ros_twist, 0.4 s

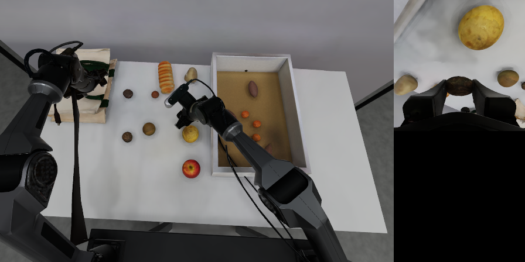R 473 109 105, 36 36 -86, -78 63 -6, 38. L 508 423 183, 33 22 -92, -63 77 -4, 56. Camera 160 47 758, 35 2 -94, 6 -100 0

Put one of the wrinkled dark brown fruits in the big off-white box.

right_twist: {linear: {x: 0.139, y: -0.254, z: 0.074}, angular: {x: 0.09, y: 0.01, z: -0.93}}
right_gripper: {position: 0.035}
left_twist: {linear: {x: 0.156, y: -0.091, z: -0.197}, angular: {x: 0.29, y: -0.20, z: 0.22}}
left_gripper: {position: 0.057}
